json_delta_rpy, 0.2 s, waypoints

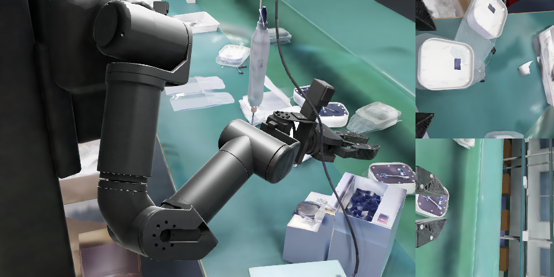R 477 -338 155, 93 -20 -30, -21 -98 0, 34. L 452 505 72, 46 56 -69, 77 -63 0, 108. Camera -357 -933 754, 48 71 -51, 83 -56 0

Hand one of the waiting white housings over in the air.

{"right": {"position": {"x": 0.0, "y": 0.0, "z": 0.1}, "rotation": {"roll": -0.1, "pitch": 0.0, "yaw": 0.0}, "grip": 0.31}, "left": {"position": {"x": 4.6, "y": 13.1, "z": -1.8}, "rotation": {"roll": -0.1, "pitch": 0.1, "yaw": 0.1}}}
